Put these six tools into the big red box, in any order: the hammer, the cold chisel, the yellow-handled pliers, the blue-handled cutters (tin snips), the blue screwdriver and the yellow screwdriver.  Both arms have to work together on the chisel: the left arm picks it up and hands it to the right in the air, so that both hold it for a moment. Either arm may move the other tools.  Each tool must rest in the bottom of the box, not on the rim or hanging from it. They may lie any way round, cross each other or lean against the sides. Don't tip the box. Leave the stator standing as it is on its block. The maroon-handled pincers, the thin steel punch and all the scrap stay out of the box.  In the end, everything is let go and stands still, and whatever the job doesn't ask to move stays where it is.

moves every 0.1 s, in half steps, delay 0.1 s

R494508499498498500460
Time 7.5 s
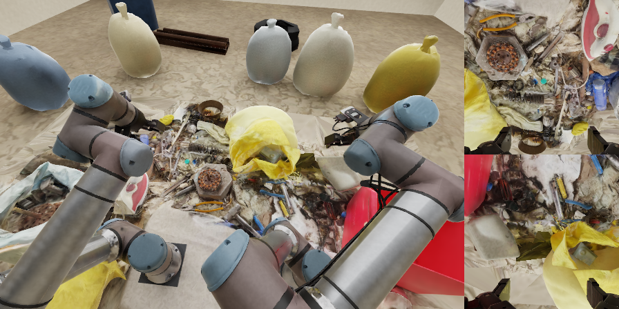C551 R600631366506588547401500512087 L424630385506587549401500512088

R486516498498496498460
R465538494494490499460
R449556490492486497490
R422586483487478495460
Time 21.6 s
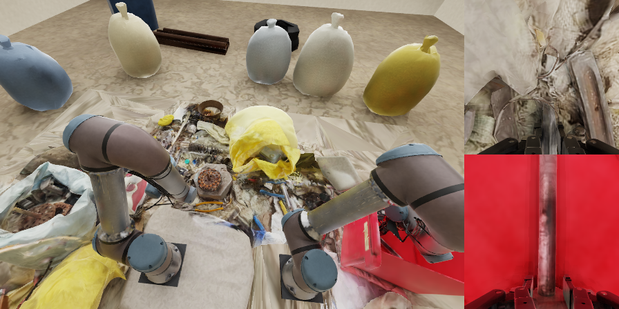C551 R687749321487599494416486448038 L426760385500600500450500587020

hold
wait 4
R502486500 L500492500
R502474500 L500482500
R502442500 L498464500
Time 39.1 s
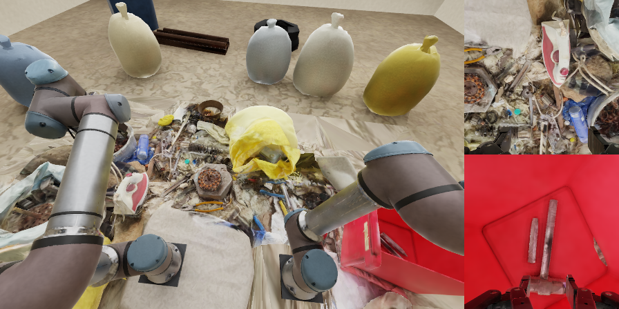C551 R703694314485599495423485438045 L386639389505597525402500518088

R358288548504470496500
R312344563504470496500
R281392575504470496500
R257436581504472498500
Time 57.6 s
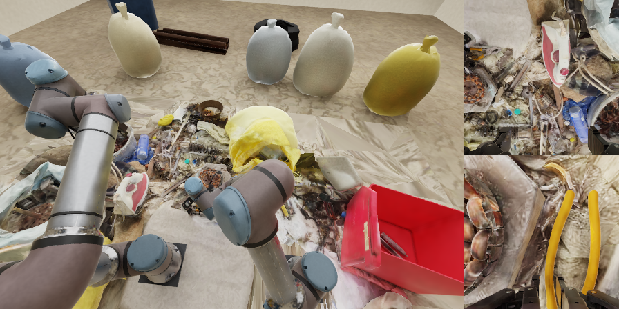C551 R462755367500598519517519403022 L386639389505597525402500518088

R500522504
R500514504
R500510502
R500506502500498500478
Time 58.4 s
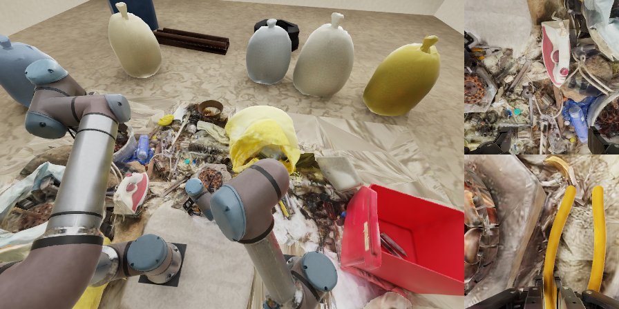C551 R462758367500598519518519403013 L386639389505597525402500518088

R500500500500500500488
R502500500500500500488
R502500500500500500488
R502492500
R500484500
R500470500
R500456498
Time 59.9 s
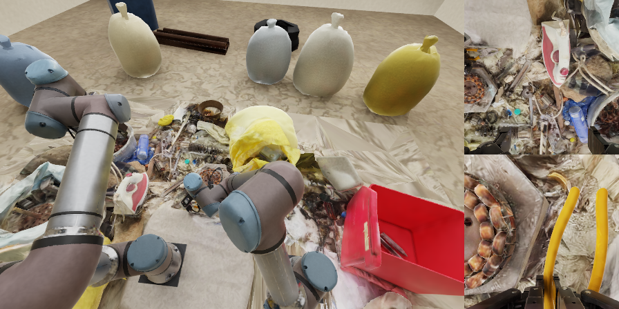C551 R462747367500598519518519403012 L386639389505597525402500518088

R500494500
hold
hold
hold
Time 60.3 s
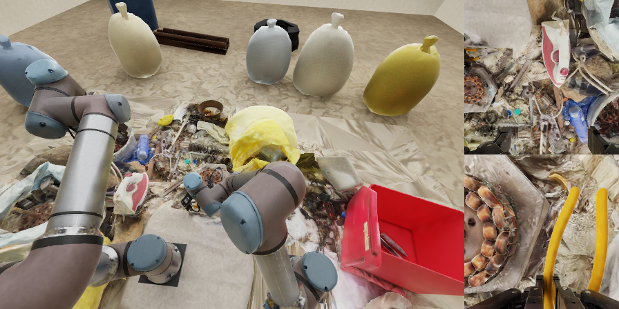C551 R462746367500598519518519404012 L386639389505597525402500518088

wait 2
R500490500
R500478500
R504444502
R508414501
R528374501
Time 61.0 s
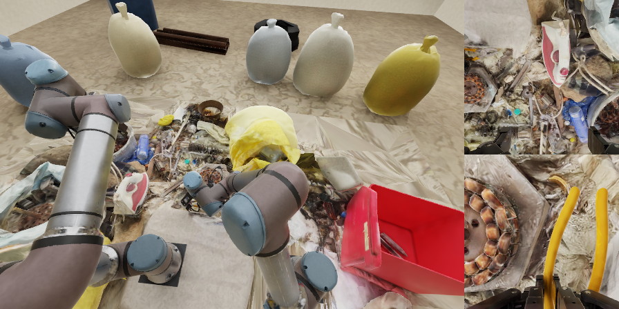C551 R462743367500598519518519404012 L386639389505597525402500518088

R548342499
R588330492496508500490
R621330485492514501490
R657348479490520501490
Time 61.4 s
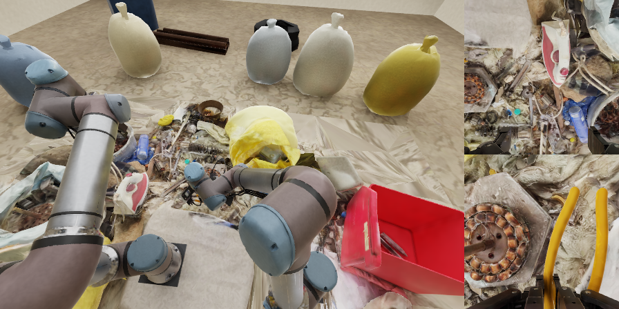C551 R467726367500598519517519403012 L386639389505597525402500518088

R682366474488524501490
R700384470488524501490
R710398467486524502490
R715406464486524502490
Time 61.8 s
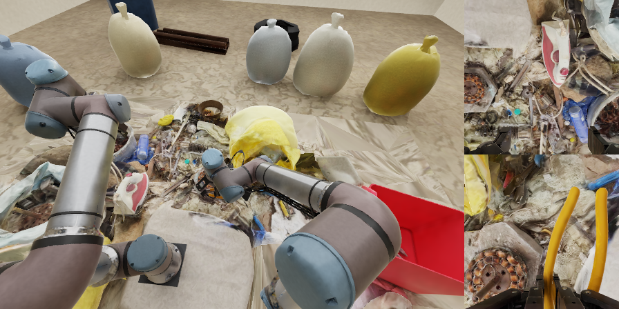C551 R488708364501599515508515401012 L386639389505597525402500518088

R717410464486524502490
R719412464486524502490
R719412464486524502490
R719412464488524503490
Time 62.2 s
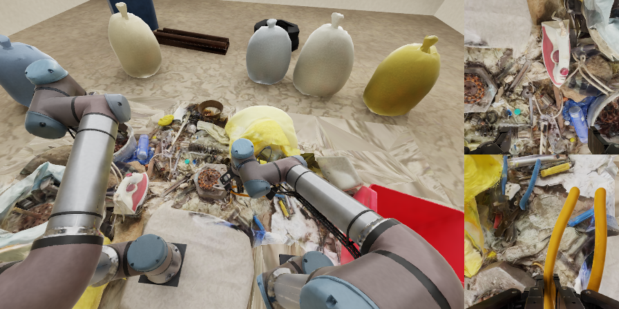C551 R518695360502600508497508400012 L386639389505597525402500518088

R717412462488524503490
R717412462488524503490
R717412462488522503490
R717412462488522503490
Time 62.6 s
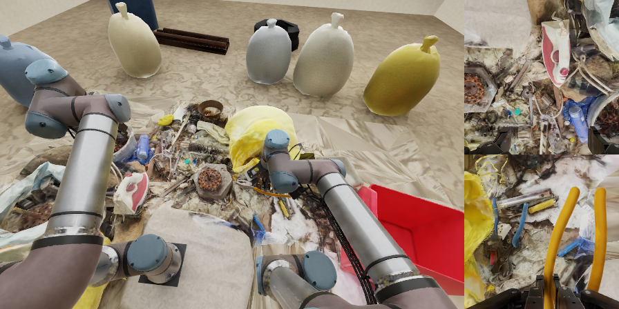C551 R541686357501600504488504401012 L386639389505597525402500518088

R719412460488522501490
R718416456488522501490
R720418451488522501490
R721424445488522501490
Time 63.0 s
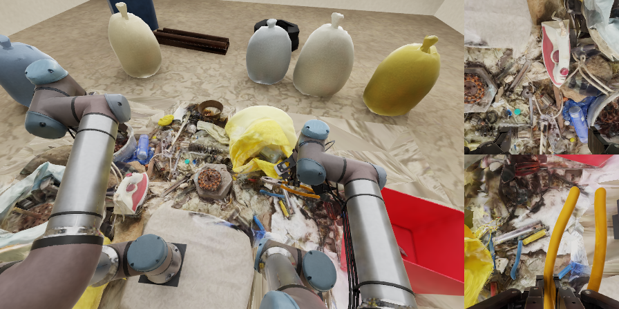C551 R568676353501600499479499402012 L386639389505597525402500518088

R721428441488524503490
R722434431488524503490
R721440425486526504490
R720454413486528504490
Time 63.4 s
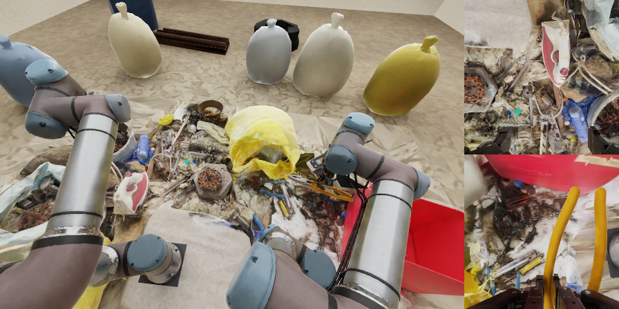C551 R595667346500600494469494405012 L386639389505597525402500518088

R717462404484528504490
R716474394486528504490
R713482386486526504490
R712490382486526502490
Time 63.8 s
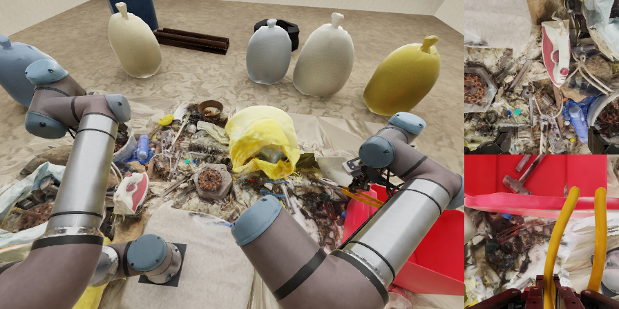C551 R621662335497599488459488410012 L386639389505597525402500518088

R710496378486524502490
R708502378488524501490
R706506379488524501490
R691510386488522503490
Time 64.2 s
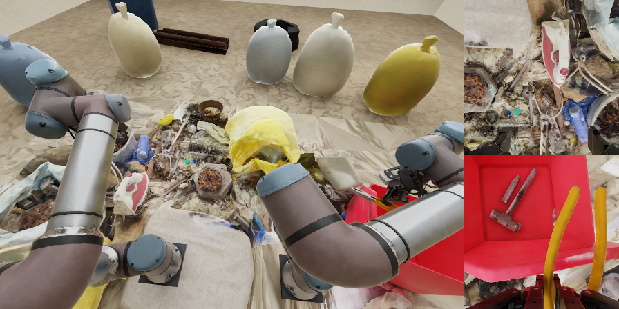C551 R646662321495598483450483415012 L386639389505597525402500518088

R675514394490520503490
R649514409490518503490
R628514421492514501490
R598510441494512501490
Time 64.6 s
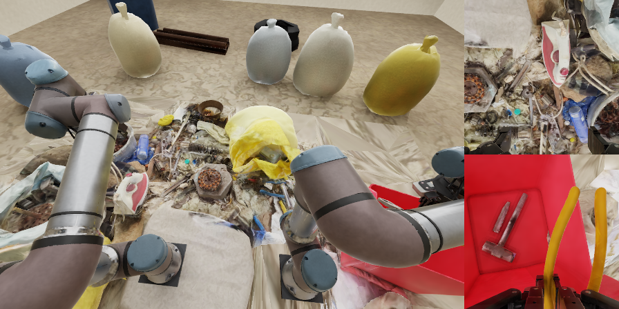C551 R667663309493598479443479421012 L386639389505597525402500518088

R574508456496508500490
R547504473
R528502483
R515502492
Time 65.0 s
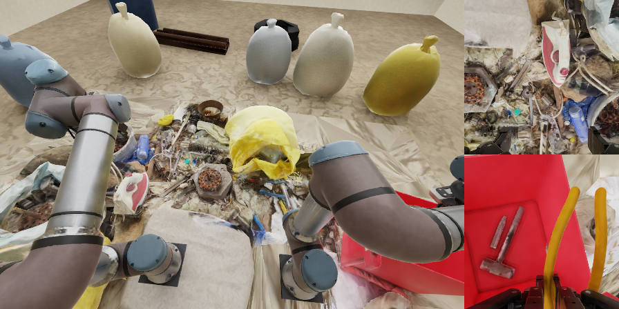C551 R677664303492597477440477424012 L386639389505597525402500518088

R509502495
R506500497
R504500498
hold
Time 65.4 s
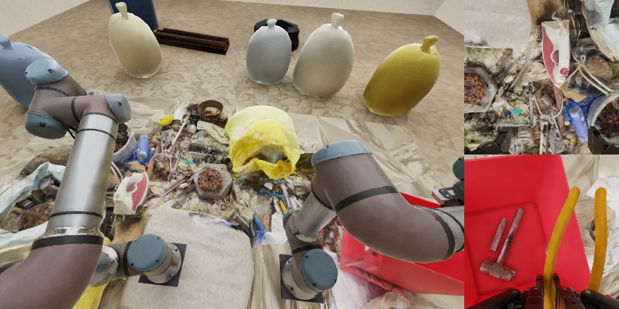C551 R678664302491597477439477424012 L386639389505597525402500518088

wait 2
R506512497
R510524497498500500490
R519556492494500503490
R527586489491500505490
R536630484487500506490
R544664481483498506490
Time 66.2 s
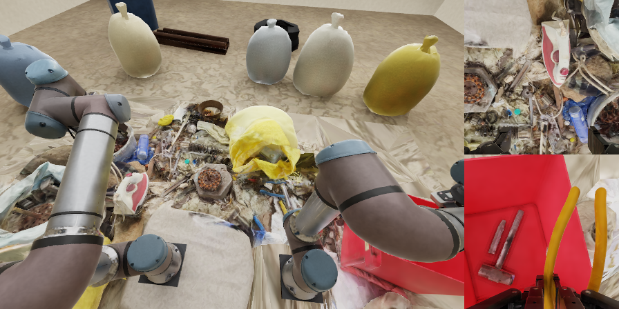C551 R680670301491597475439475424012 L386639389505597525402500518088

R542696481481498508490
R536718482479498508490
R523730487477498509490
R511738491477498509490
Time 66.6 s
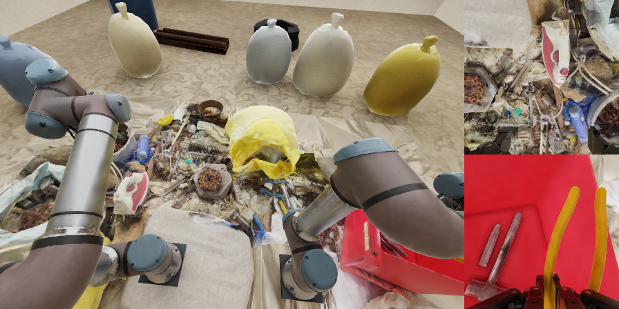C551 R686691299488594468441468426012 L386639389505597525402500518088

R504736496481498508490
R498734498485500506490
R496714498491500505490
R494696499494500503490
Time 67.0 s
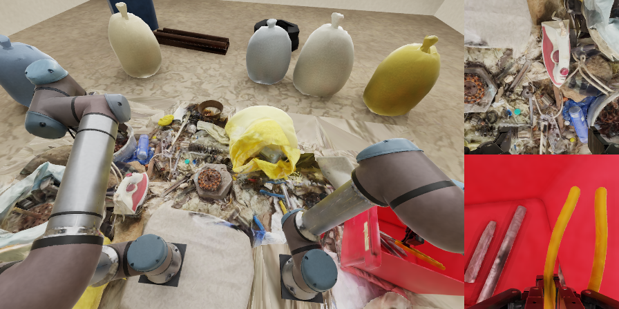C551 R688719298486591460442460429012 L386639389505597525402500518088

R494664499
R494636499
R494608501
R496588500
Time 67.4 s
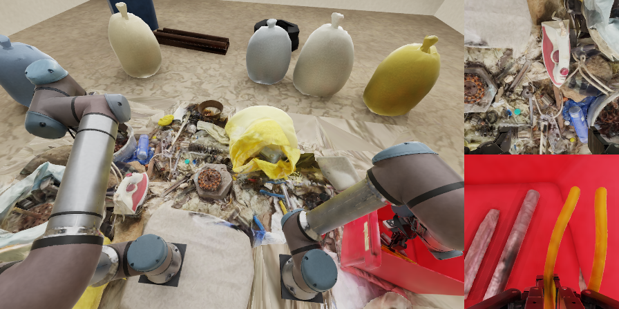C551 R687742298485590459443458430012 L386639389505597525402500518088

R496566500
R496548500
R496532500500500500514
R496520500500500500512
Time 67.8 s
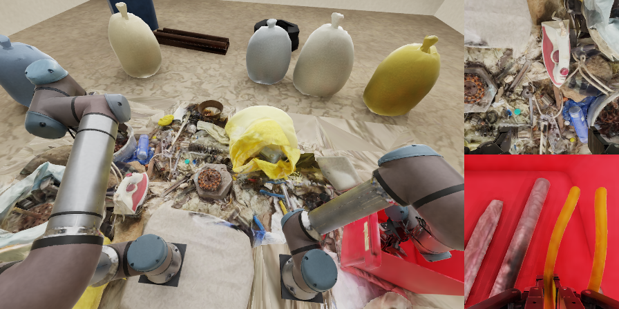C551 R687749298485590459442458430012 L386639389505597525402500518088

R496512500500500500512
R496506500500500500512
R496504500500500502511
R496502500
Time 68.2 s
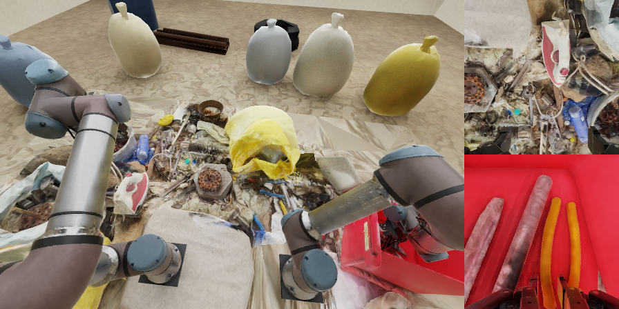C551 R687750298485590459442458430025 L386639389505597525402500518088

hold
hold
hold
hold
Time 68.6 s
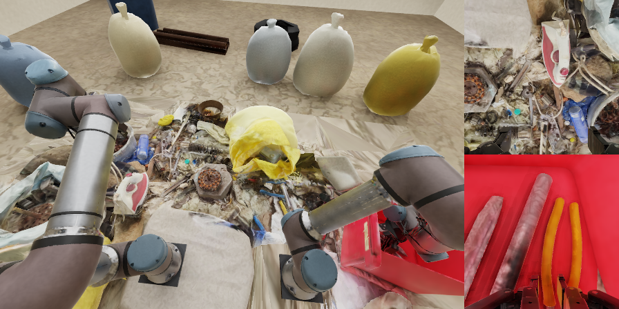C551 R687751298485590459443458430024 L386639389505597525402500518088

hold
R500490500
R500478500
R500448500
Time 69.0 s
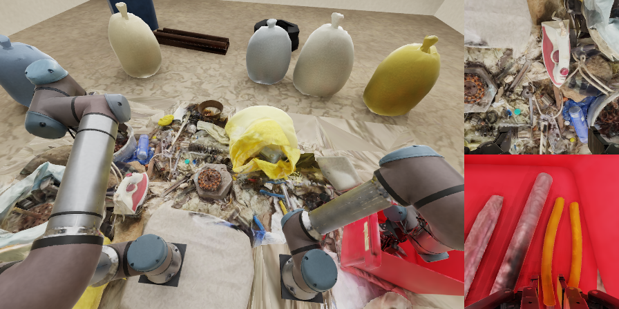C551 R687750298484590459443458430024 L386639389505597525402500518088

R502416500
R502374500
R502340500
R502308500502502496513
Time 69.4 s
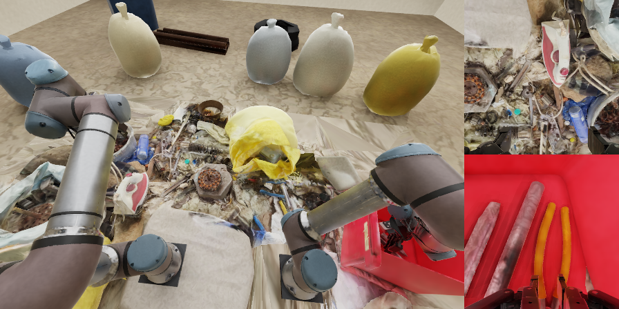C551 R687742298484590459443458430024 L386639389505597525402500518088

R500288500504504496513
R500276500505506493513
R498270500507508493513
R496266502509510493507
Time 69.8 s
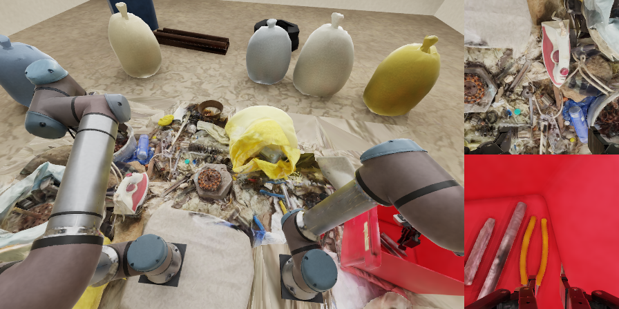C551 R687714298485591460441460430037 L386639389505597525402500518088

R492266503509510491500
R477268513509510491500
R460272521509510491500
R426292538511512491500
